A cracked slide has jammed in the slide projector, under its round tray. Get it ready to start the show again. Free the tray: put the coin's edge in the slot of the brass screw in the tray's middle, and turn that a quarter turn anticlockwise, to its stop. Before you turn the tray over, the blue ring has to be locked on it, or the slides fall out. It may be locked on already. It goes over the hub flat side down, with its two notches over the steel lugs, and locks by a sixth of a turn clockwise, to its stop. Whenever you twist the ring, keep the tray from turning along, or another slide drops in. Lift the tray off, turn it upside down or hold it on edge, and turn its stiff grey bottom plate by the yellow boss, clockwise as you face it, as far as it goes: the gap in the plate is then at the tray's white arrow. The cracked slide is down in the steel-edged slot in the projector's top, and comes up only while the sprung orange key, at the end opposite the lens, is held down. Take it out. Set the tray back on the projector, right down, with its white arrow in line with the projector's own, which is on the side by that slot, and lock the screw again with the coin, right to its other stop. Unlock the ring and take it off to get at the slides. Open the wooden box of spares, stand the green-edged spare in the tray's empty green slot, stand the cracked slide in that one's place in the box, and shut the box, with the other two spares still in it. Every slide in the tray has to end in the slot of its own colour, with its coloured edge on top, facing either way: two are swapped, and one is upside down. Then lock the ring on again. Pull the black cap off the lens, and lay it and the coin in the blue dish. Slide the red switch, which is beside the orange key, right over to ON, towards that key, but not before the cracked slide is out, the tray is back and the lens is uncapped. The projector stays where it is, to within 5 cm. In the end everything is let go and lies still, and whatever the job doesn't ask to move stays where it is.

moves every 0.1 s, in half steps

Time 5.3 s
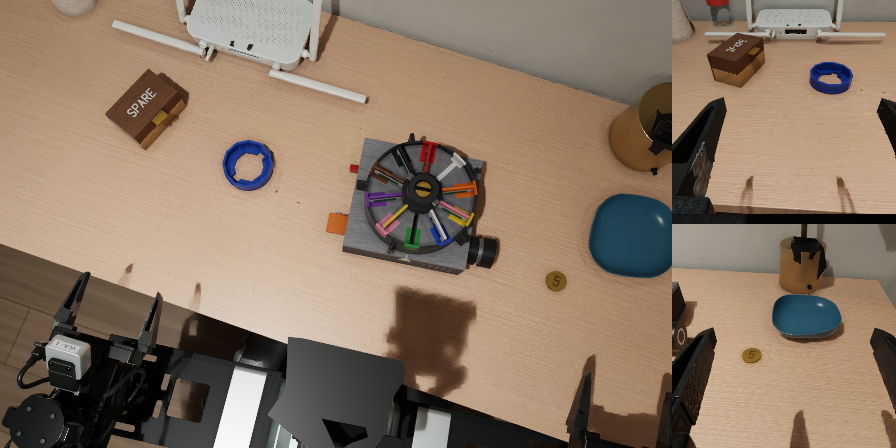C577 R588696246524503597597498476094 L429699277526508596596501473095

R500496500497500505462
R502500500492502510462
R502494502486502519476
R503492503481502527494
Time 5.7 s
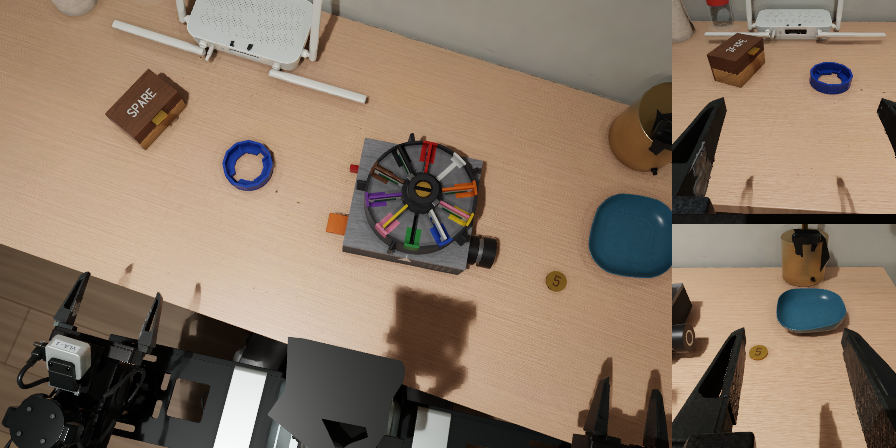C577 R588694246524509597597506475057 L429699277526508596596501473095

R506488507478504529500
R504488509476506532500
R505492515476506532500
R508496517478508531500
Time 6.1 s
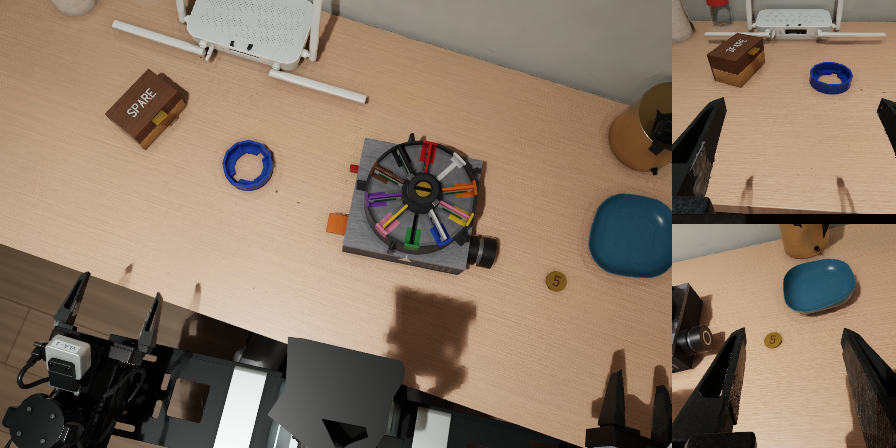C577 R590691248524528593592525469057 L429699277526508596596501473095

R505502522476506532500
R503504522476508532500
R498510527476506532500
R498512527478510529500
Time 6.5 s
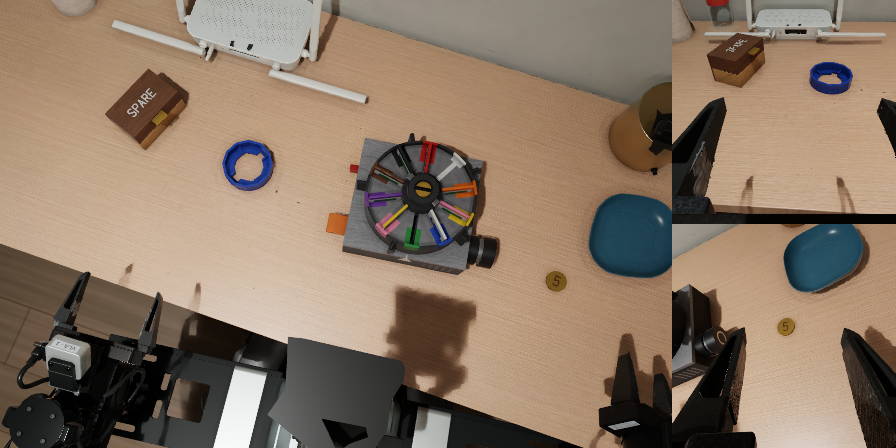C577 R591691252522543588582540459057 L429699277526508596596501473095

R492512518485502516500
R499508506493500504500
R502506498
R502506498
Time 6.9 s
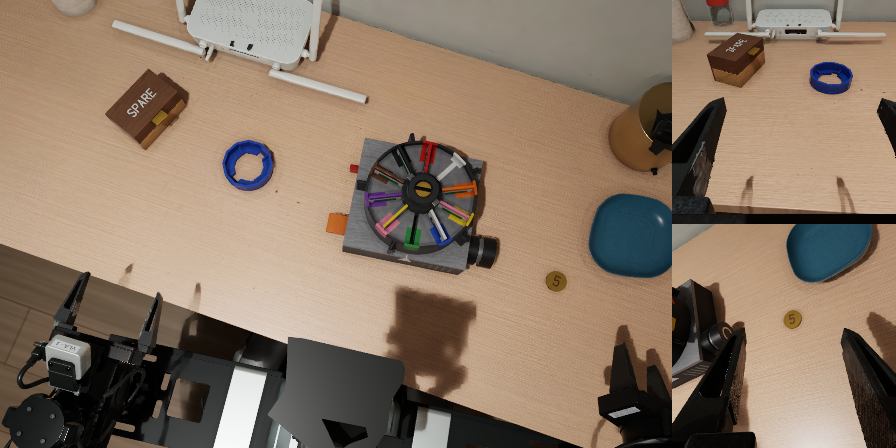C577 R590692254519549585579544457057 L429699277526508596596501473095

R502506498
R500506498
R500506498
hold
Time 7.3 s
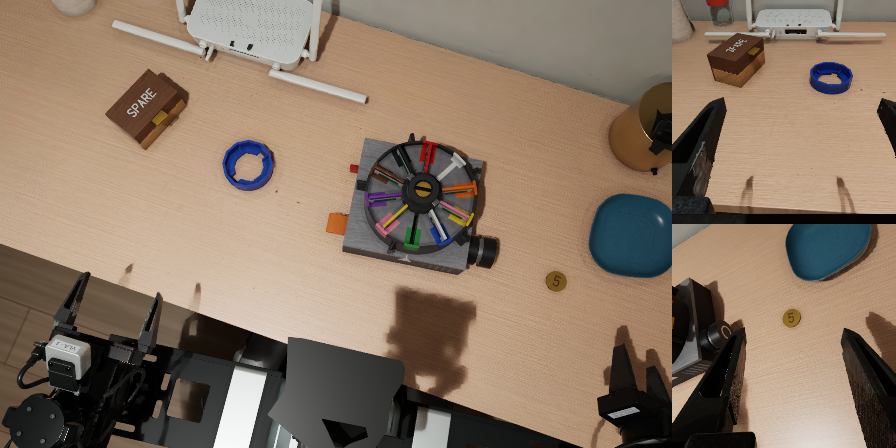C577 R590692254519550585579544457057 L429699277526508596596501473095

hold
hold
R500500502495502505500
R498502502491504508500
R495502507487508515500
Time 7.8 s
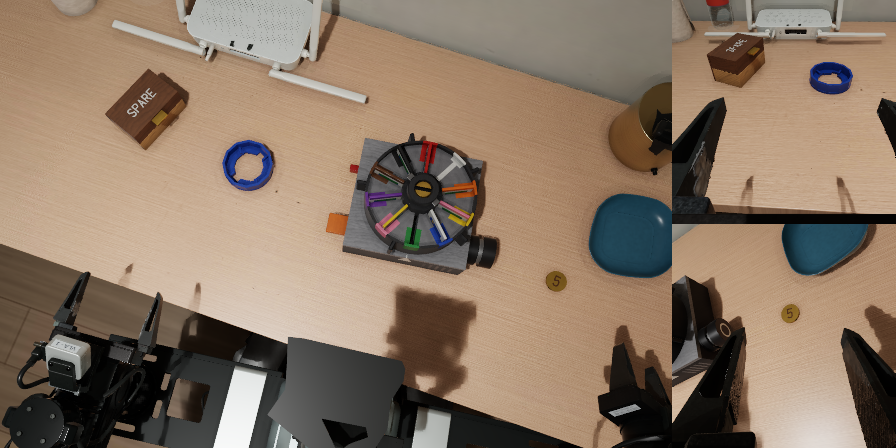C577 R590693254519554582575546453057 L429699277526508596596501473095

R490506510480510523500
R487510515476510524500
R484514520477508525500
R488518519477512527500
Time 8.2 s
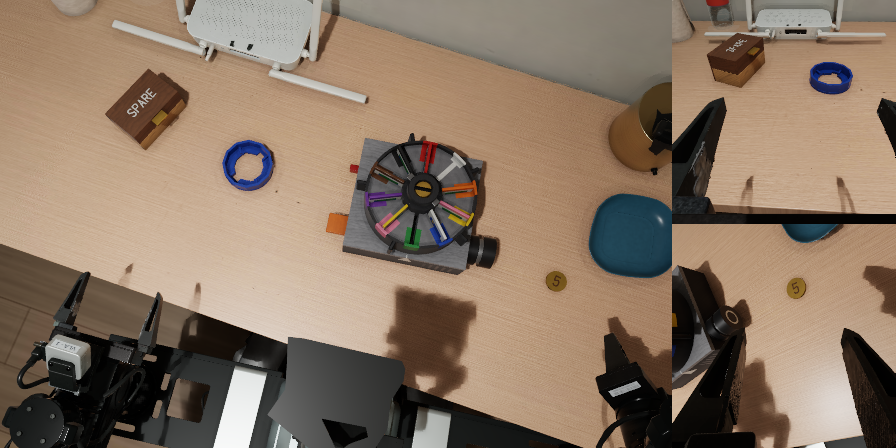C577 R587695257512568572563551441057 L429699277526508596596501473095

R494522520477518527500
R494524520477518527500
R494528522477518527500
R496530521479520527500
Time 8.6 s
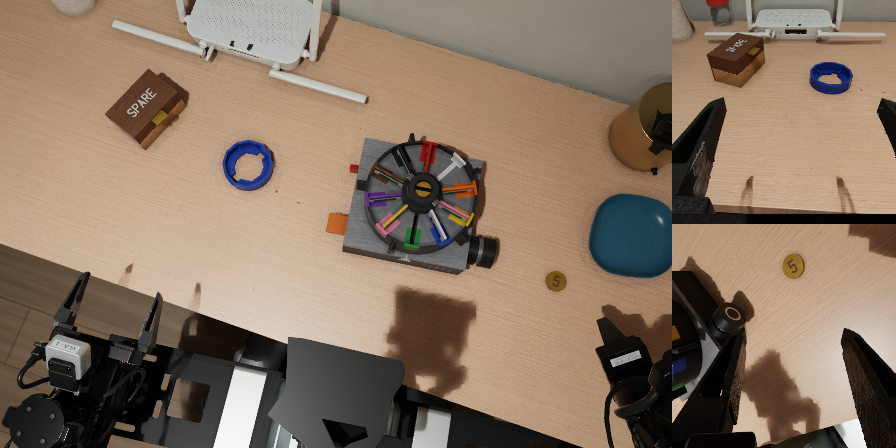C577 R585700260505580560543552426057 L429699277526508596596501473095

R496532521479520527500
R498534521479520527500
R499534523479522525500
R501534522479522525500
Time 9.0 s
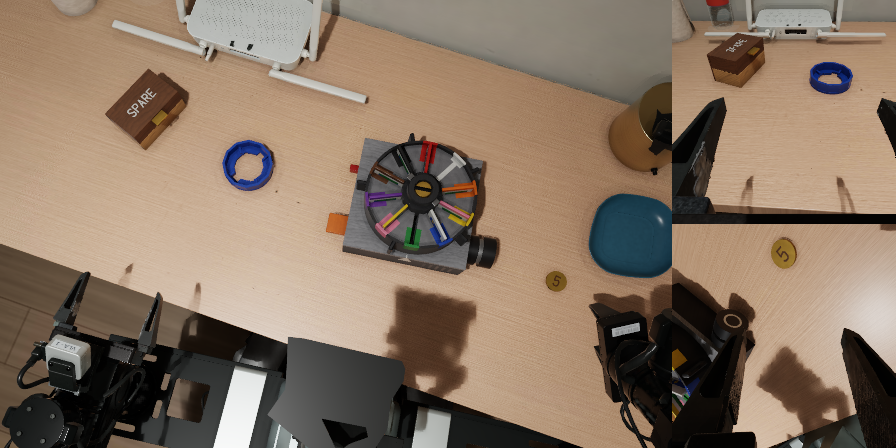C577 R584706264498587549524548416057 L429699277526508596596501473095

R499534523481522527500
R501536524481524527500
R501534524483524524500
R504534526483524524500
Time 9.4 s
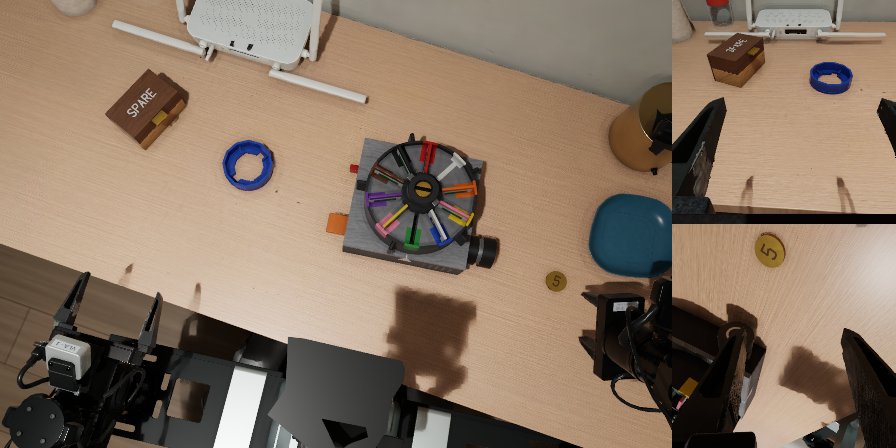C577 R584714268487592537499537407057 L429699277526508596596501473095

R502532526483524526500
R504532528483526524500
R504530530485526524500
R504526530487526523500
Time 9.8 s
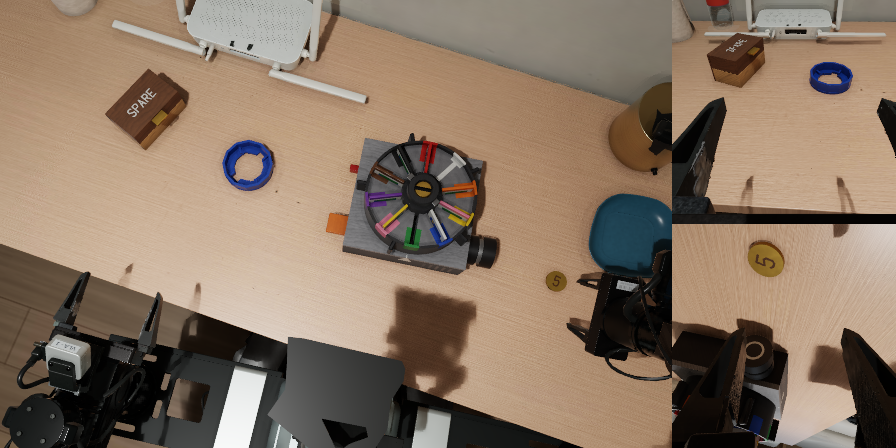C577 R583719273477593531479526406057 L429699277526508596596501473095

R505526532485526524500
R505524532487528523500
R505522534487528523500
R504520530488524521500
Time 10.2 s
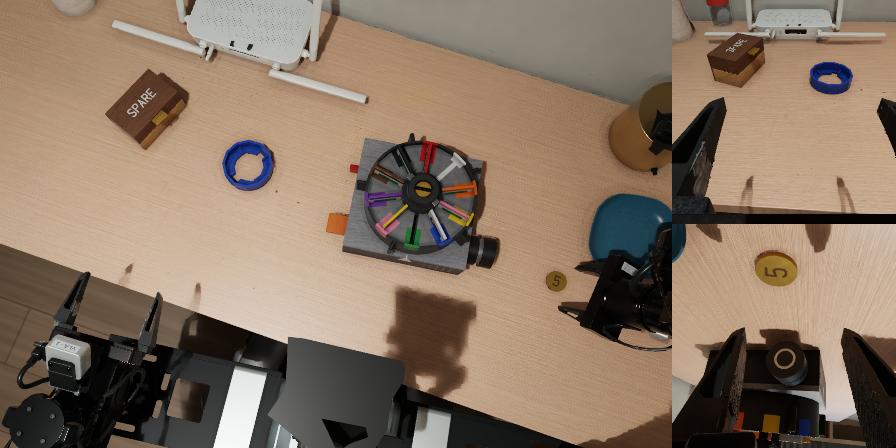C577 R584724279466590527455509411057 L429699277526508596596501473095

R506518527492520518500
R504516520495514513500
R505514513497508507500
R504514507498506502500
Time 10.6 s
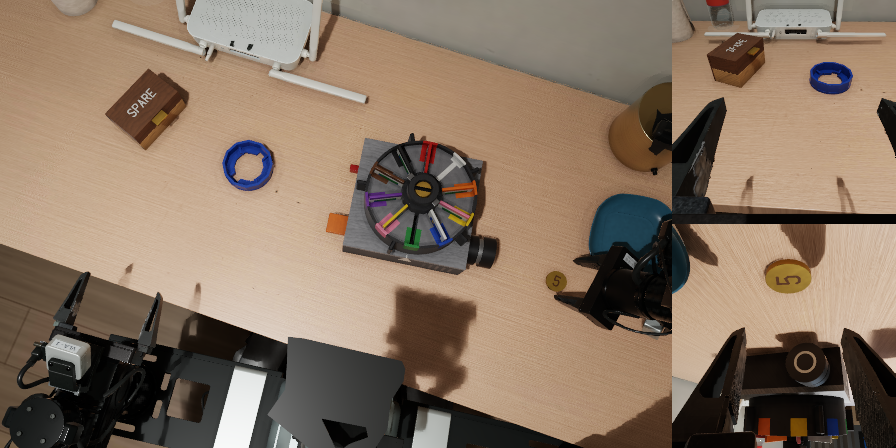C577 R584726282462589526447502415057 L429699277526508596596501473095

R503516505
R501516506498504502500
R501518504497504505500
R501516504
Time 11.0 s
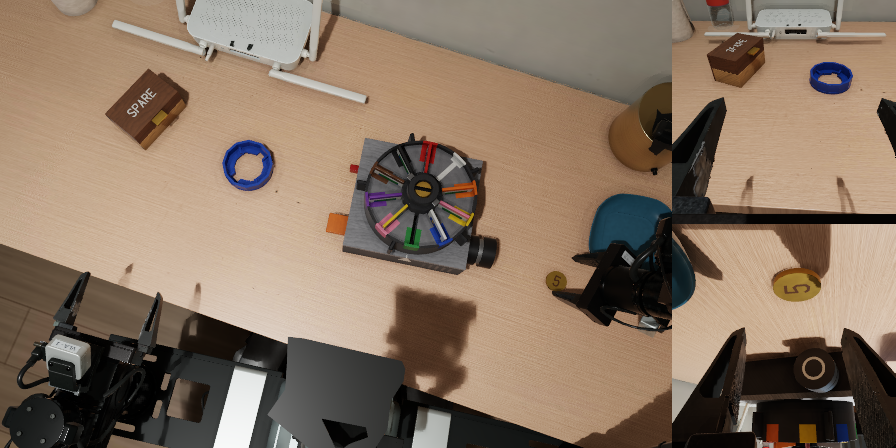C577 R584728284461588527445501416057 L429699277526508596596501473095

R502510502
R500504500
hold
hold
R500506500
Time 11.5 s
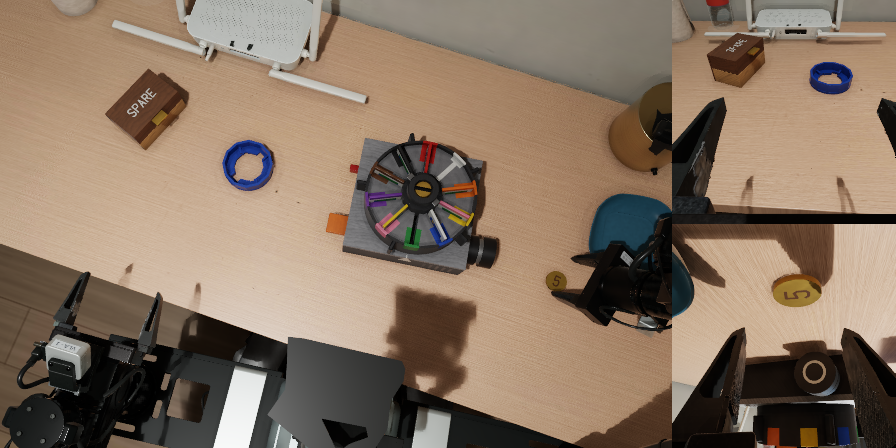C577 R584730284461588527445501417057 L429699277526508596596501473095

R500510500
R498518498
R498524498
R497520497
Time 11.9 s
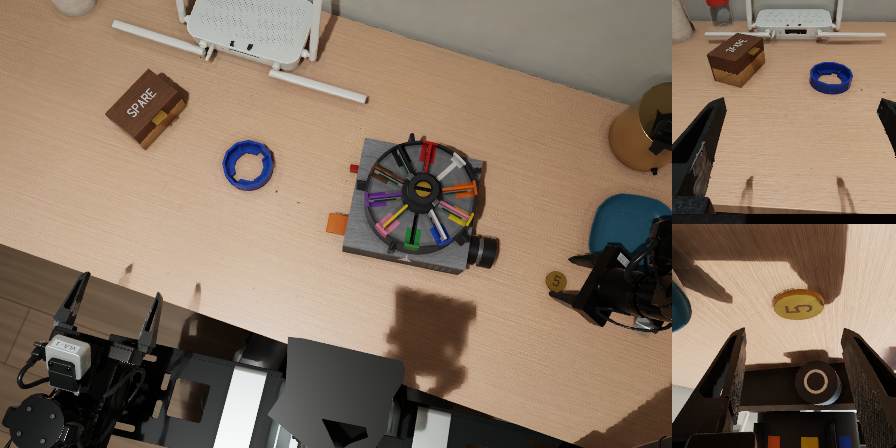C577 R584733284461588527445501417057 L429699277526508596596501473095

R497516497
R500516498
R500518498
R498514498
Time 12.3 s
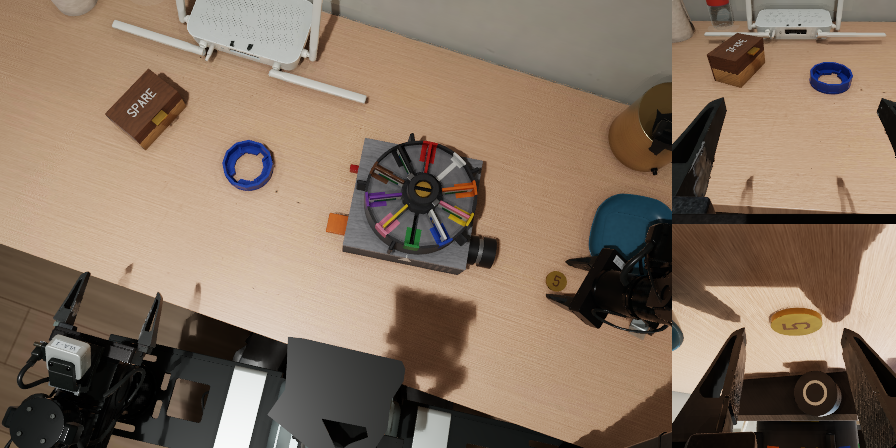C577 R584735283461588527444501417057 L429699277526508596596501473095

R498514500
R500516500
R500514498
R500508498
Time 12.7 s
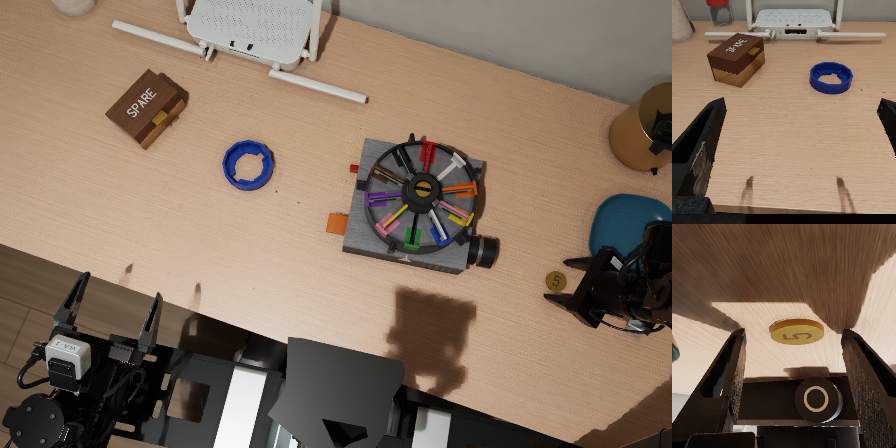C577 R584737283460588528444501417057 L429699277526508596596501473095

R500506498
R500506498
R500506498
R500506498
R500506498
R500506498
R500506498
R500506498
R500504498
R500504498
R500506498
R500506498
R500506498500500500464
R500506498500500500463
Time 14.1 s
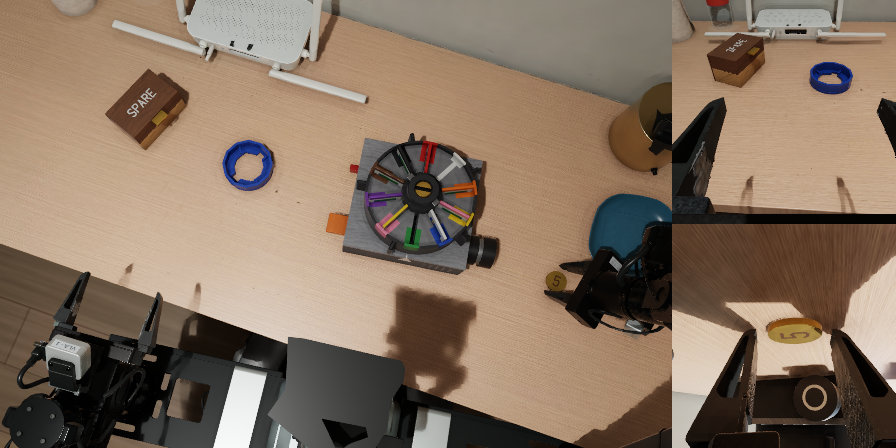C577 R584737283459587528444501417043 L429699277526508596596501473095

R504506499500500498477
R506504499497500497490
R504504499497500497490
R504504499498502498490
